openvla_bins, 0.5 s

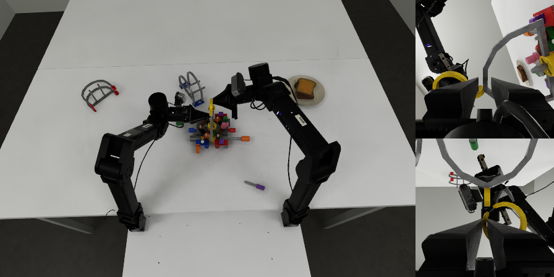R 23 -134 851, -93 13 34, -5 87 -48, 7. L -2 -84 893, 100 4 -5, 4 9 99, 20. Camera 908, -2 -49 -87

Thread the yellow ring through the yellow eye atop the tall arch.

127 124 133 89 126 128 0 134 129 128 127 129 129 0
